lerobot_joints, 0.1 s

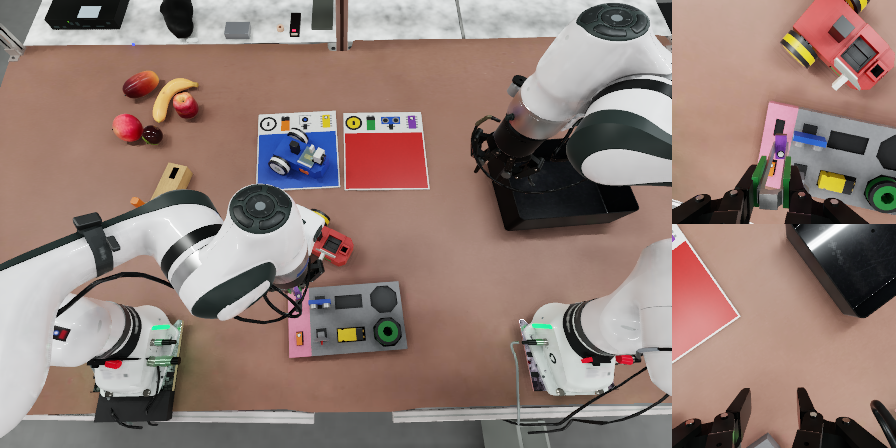R joints 75 -37 -35 -147 -23 115 89, 304 -295 294, 1 0 -100, -54 -84 0, 42. L joints -15 -33 -61 -144 -36 119 -66, 81 119 222, -6 3 -100, 25 -97 -4, 28. Camera -56 18 936, 36 1 -93, 0 -100 -2
{"right_j1.pos": 75.1, "right_j2.pos": -37.4, "right_j3.pos": -35.2, "right_j4.pos": -147.5, "right_j5.pos": -22.6, "right_j6.pos": 115.4, "right_j7.pos": 89.3, "right_grip.pos": 47, "left_j1.pos": -14.8, "left_j2.pos": -32.7, "left_j3.pos": -61.4, "left_j4.pos": -144.3, "left_j5.pos": -35.8, "left_j6.pos": 119.2, "left_j7.pos": -65.6, "left_grip.pos": 31}

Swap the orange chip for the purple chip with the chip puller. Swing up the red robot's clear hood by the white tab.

{"right_j1.pos": 75.1, "right_j2.pos": -37.4, "right_j3.pos": -35.2, "right_j4.pos": -147.5, "right_j5.pos": -22.6, "right_j6.pos": 115.4, "right_j7.pos": 89.3, "right_grip.pos": 46, "left_j1.pos": -10.9, "left_j2.pos": -36.5, "left_j3.pos": -56.5, "left_j4.pos": -134.0, "left_j5.pos": -31.7, "left_j6.pos": 107.8, "left_j7.pos": -78.1, "left_grip.pos": 21}
